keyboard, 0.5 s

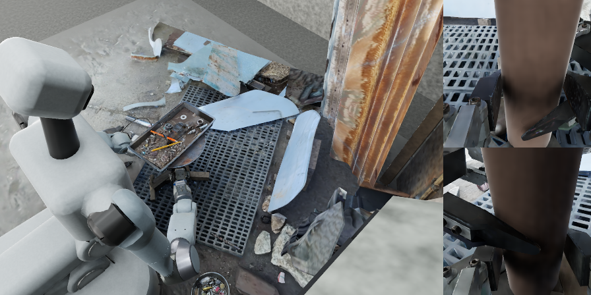R -184 1380 904, -19 32 93, 98 0 20, 48. L -179 1351 893, 93 26 -26, -27 -1 -96, 48. Camera 1466, 1 80 60, 100 -2 0

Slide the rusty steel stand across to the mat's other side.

R> a13 r1 w5 x44 L> a13 w5 x44
